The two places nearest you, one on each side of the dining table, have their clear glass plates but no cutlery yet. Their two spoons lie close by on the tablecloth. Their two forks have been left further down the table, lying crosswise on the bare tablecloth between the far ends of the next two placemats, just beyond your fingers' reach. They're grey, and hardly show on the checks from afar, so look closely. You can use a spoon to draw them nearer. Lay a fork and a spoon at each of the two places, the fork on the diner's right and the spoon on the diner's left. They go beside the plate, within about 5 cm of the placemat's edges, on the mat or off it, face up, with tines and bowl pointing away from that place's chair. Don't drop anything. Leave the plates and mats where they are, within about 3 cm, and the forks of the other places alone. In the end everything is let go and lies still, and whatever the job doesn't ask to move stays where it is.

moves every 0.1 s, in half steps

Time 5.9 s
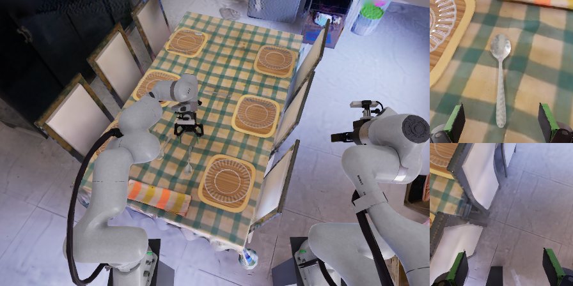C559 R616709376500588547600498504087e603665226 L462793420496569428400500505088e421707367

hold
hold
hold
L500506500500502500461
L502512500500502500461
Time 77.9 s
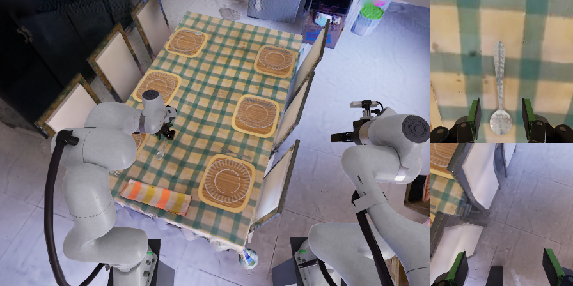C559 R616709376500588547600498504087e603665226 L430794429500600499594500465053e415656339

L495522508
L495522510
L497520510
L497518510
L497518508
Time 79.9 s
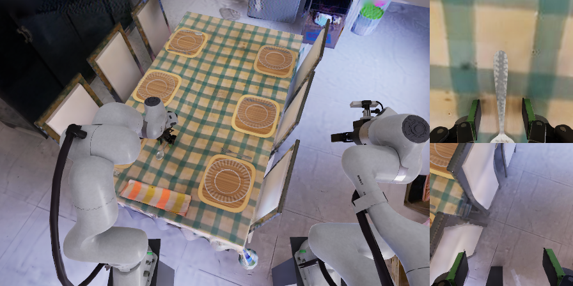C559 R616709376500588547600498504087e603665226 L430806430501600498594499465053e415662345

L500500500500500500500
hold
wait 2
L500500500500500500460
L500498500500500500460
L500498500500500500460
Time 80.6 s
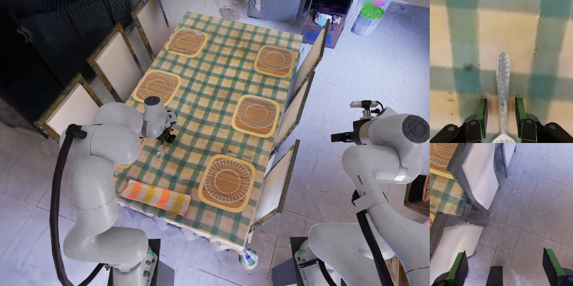C559 R616709376500588547600498504087e603665226 L429806431500600498594499466029e415662345

L503502494500500500464
L501498490498500500480
L501500490498500500488
L501500490500500500488
L501500490500500500488
L501500492
L501500492
L501500492
L501500492
L501500492
L501500492
L501500492
L501500492
L501500492
L501500492
L503474486500506500490
L508448481500512500490
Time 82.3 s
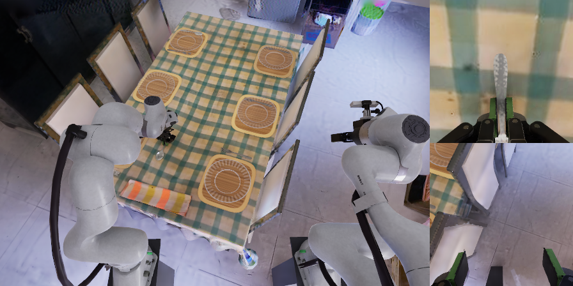C559 R616709376500588547600498504087e603665226 L430805430500600498594499465012e415661344

L519434468500528500490
L528422459500542500490
L538424444502548500490
L543430432502550500490
L532446441502540502490
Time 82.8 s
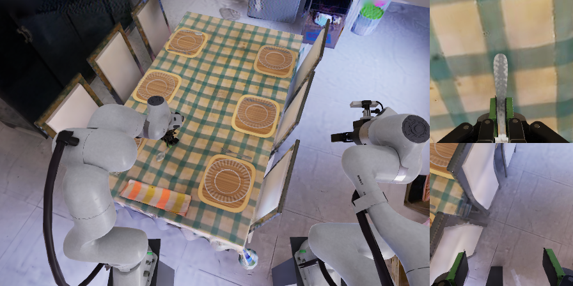C559 R616709376500588547600498504087e603665226 L438796421502600497583497445012e416654336

L530452439502538502490
L532458439504538502490
L537460435504540502490
L543460434506540503490
L547460432508540503490
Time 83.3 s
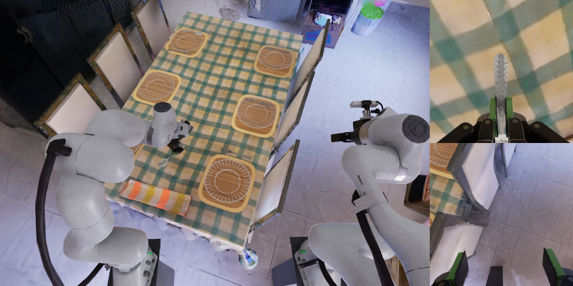C559 R616709376500588547600498504087e603665226 L447792407502600496569496428012e417648327

L547462432508538503490
L531466453508530503490
L531468455508528503490
L535470453508530503490
L544470444508534501490
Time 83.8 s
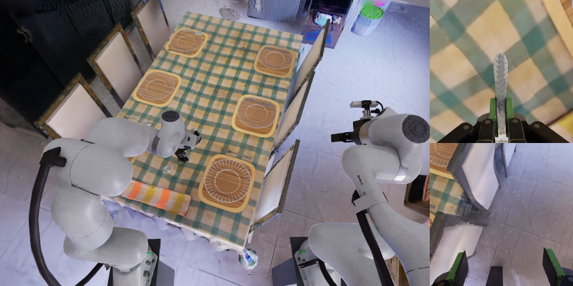C559 R616709376500588547600498504087e603665226 L456790395500600496555496417012e419644319

L536472459508528501490
L539472456508526501490
L541472452506528501490
L548474443506532499490
L540474458506524499490
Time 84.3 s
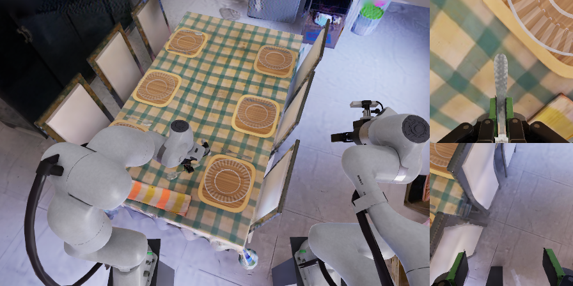C559 R616709376500588547600498504087e603665226 L464789383499600496541497409012e421642313

L543476454506524499490
L545476452506526499490
L554478443506530497490
L544478458506524497490
L545478454506526497490
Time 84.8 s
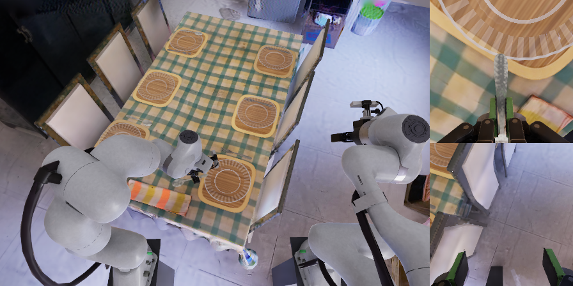C559 R616709376500588547600498504087e603665226 L472788371499600496527497404012e423641307

L547480453506528497490
L554480443506532497490
L544480458508524497490
L547482457508526497490
L549484453506528497490
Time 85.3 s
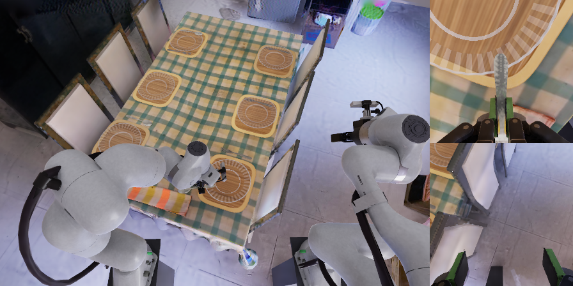C559 R616709376500588547600498504087e603665226 L480789360499600497512497401012e425640303

L558488444506534497490
L548486459506526497490
L551490457506530497490
L551494455506532497490
L553496451506536497490
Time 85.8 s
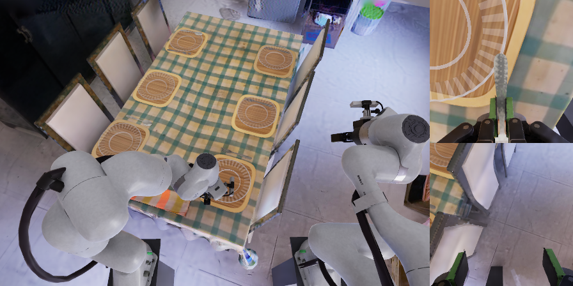C559 R616709376500588547600498504087e603665226 L489790348499600497495497400012e427640300

L560504446504542496490
L562512444504548496490
L552512463504540496490
L549526469502532496490
L544534478502524496490
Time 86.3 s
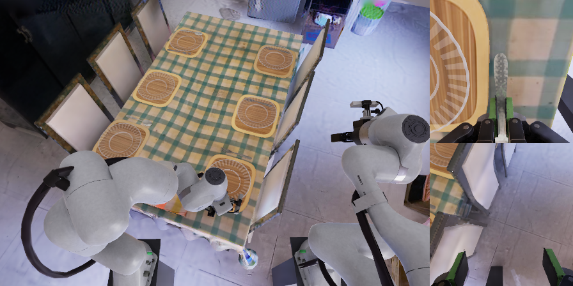C559 R616709376500588547600498504087e603665226 L495792337499600499472499404012e429641300

L544538480502520496490
L544534484500512496490
L539530494500508496490
L534526505
L533522515
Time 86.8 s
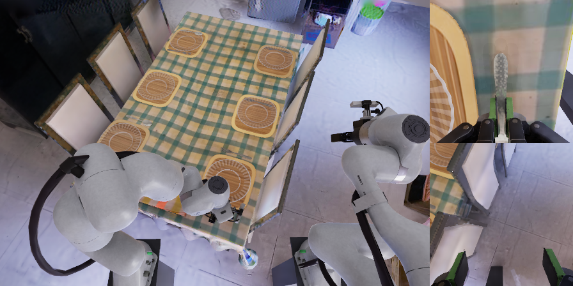C559 R616709376500588547600498504087e603665226 L497799332498600499465498406012e433643307

L532516517
L532514517
L533512515
L531512515
L531510515
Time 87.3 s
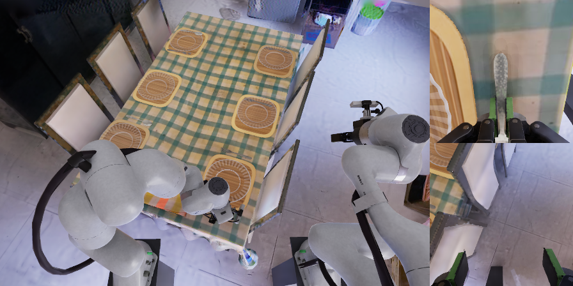C559 R616709376500588547600498504087e603665226 L497802332498600499465498406012e435645310

L531510515
L531508515
L530506517
L530502517
L530500517
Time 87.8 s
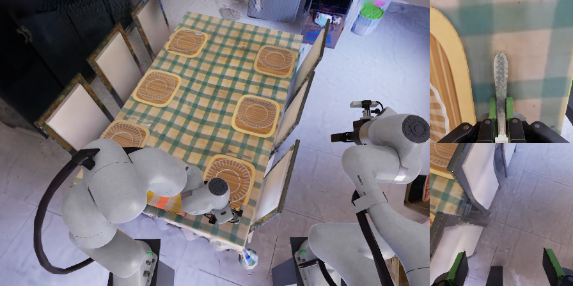C559 R616709376500588547600498504087e603665226 L497804332498600498465498406012e436645312

L530498517
L531498515
L531498515
L531498515
L530498517
L528498517
L525500515
L519502510
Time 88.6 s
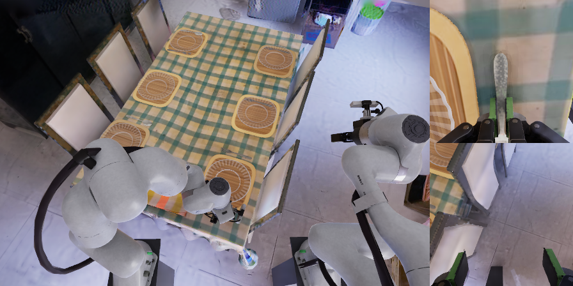C559 R616709376500588547600498504087e603665226 L499803333499600499465499406012e436646312

L517502510
L517500510
L519500510
L519498510502500498514
L519498510502500498514
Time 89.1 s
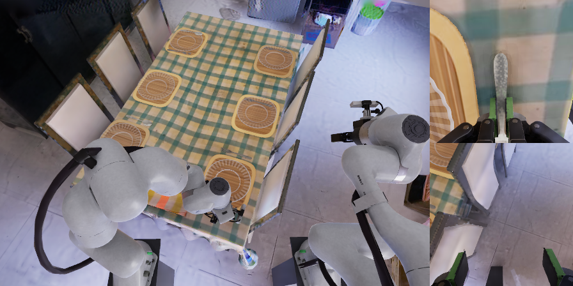C559 R616709376500588547600498504087e603665226 L499803333499600499465499406015e436646313

L517500510502500498514
L517500510500500498506
L515500510
L515500510
L515500510
L515500510
L515500510
L513500509
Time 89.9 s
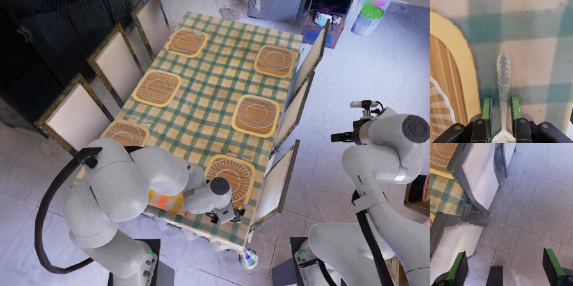C559 R616709376500588547600498504087e603665226 L500803334500600499465499406026e436646313

L509500507
L504464504
L500426504
L496380504502502500536
L487344507506504503536
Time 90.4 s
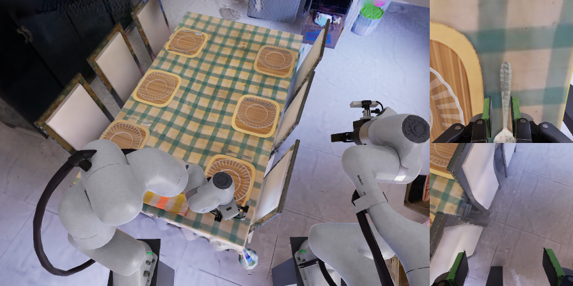C559 R616709376500588547600498504087e603665226 L504796333502600495467496406032e433644308

L477334510510504503540
L471338507512504503540
L474386503510504503536
L478432498508504501523
L483472492504502500510
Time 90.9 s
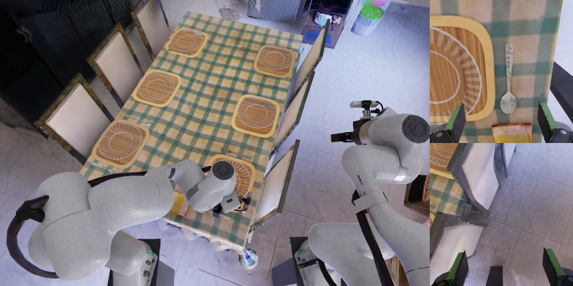C559 R616709376500588547600498504087e603665226 L503774336501600500466500406087e423638284

L483494488
L483502488
L485500488
L487500491
L487498491
L487498491
L487498491
L487498491
L487498491
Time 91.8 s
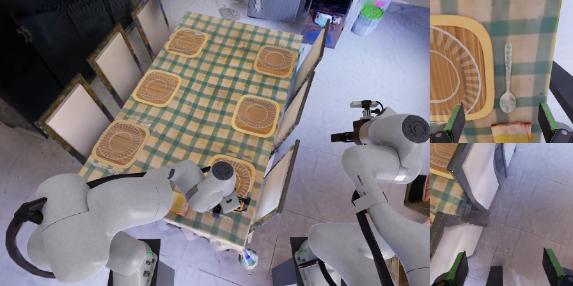C559 R616709376500588547600498504087e603665226 L503774335501600500466500406088e423638283

L487498491
L488496495
L492494497
L494492497
L494492497
L494492497
L494492497
L494492497
L496492498
